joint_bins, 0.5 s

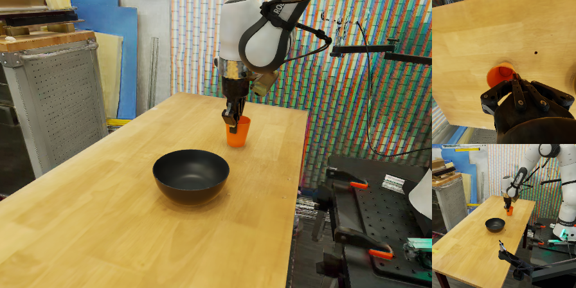R joints -9 21 -7 -133 -12 155 1, 502 -162 66, -2 -13 -99, 11 98 -13, 6. Camera 340 589 408, 24 -85 -46, -95 -30 5

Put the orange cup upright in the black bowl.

129 122 127 127 128 122 129 0
